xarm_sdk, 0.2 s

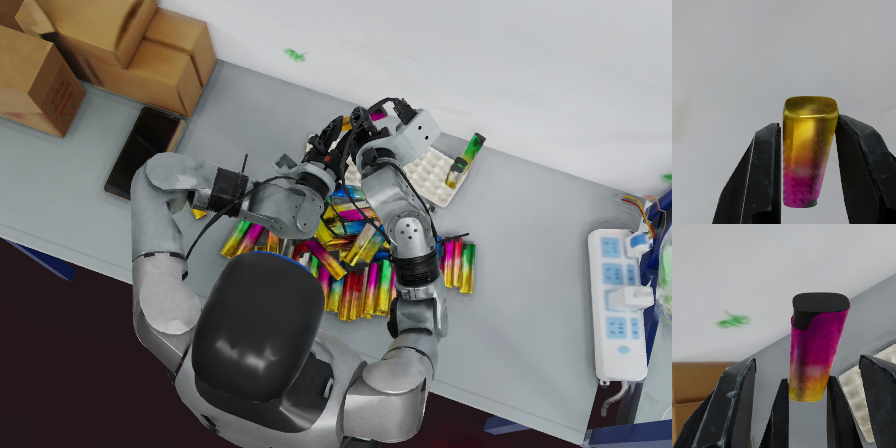R 384 8 180, 73 38 -57, -23 -65 -72, 41. L 379 40 147, 97 -9 -22, 22 66 72, 19. Camera -75 -104 1261, 27 9 -96, 33 -94 0
right.set_servo_cartesian([383.8, 8.1, 179.8, -128.3, -22.8, -45.5])
right.set_gripper_position(429)
left.set_servo_cartesian([379.4, 39.6, 147.0, 106.7, 41.3, 95.8])
left.set_gripper_position(200)

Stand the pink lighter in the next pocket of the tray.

right.set_servo_cartesian([395.0, 6.3, 173.2, -128.6, -23.4, -46.1])
right.set_gripper_position(382)
left.set_servo_cartesian([379.3, 42.6, 144.0, 107.8, 41.0, 97.0])
left.set_gripper_position(0)
